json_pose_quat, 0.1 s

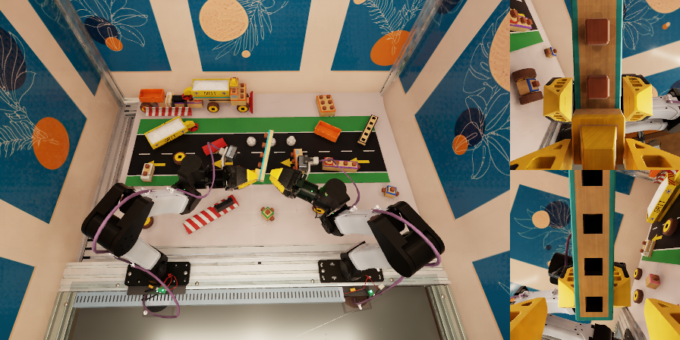R 242 -63 201, 43 89 12, 29 -1 -96, 65. L 237 0 200, 3 -100 1, -30 0 95, 30. Camera -166 -1 943, 50 -1 -87, -1 -100 0
{"right": {"position": [0.242, -0.063, 0.201], "rotation": [0.700, -0.661, 0.061, -0.264], "gripper": 0.065}, "left": {"position": [0.237, 0.000, 0.200], "rotation": [0.701, 0.696, -0.095, 0.120], "gripper": 0.030}}

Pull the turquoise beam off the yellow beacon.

{"right": {"position": [0.243, -0.059, 0.202]}, "left": {"gripper": 0.000}}
